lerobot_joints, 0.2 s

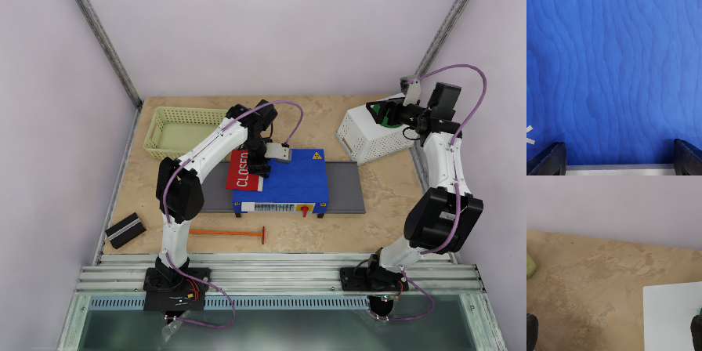R joints -18 92 82 -23 -45 -7, 459 -323 292, 78 50 -39, 41 -87 -28, 88. L joints -36 117 112 -76 14 59, 325 25 148, -2 -28 -96, -100 9 0, 61. Camera -166 25 949, 50 1 -87, 0 -100 -1
{"right_j1.pos": -18.0, "right_j2.pos": 91.5, "right_j3.pos": 82.0, "right_j4.pos": -23.1, "right_j5.pos": -45.2, "right_j6.pos": -6.7, "right_grip.pos": 100, "left_j1.pos": -35.8, "left_j2.pos": 117.3, "left_j3.pos": 111.6, "left_j4.pos": -75.7, "left_j5.pos": 14.2, "left_j6.pos": 59.1, "left_grip.pos": 69}

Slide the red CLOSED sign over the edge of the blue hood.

{"right_j1.pos": -18.0, "right_j2.pos": 91.5, "right_j3.pos": 82.0, "right_j4.pos": -23.1, "right_j5.pos": -45.2, "right_j6.pos": -6.7, "right_grip.pos": 100, "left_j1.pos": -34.1, "left_j2.pos": 116.0, "left_j3.pos": 110.7, "left_j4.pos": -77.4, "left_j5.pos": 13.0, "left_j6.pos": 60.6, "left_grip.pos": 68}
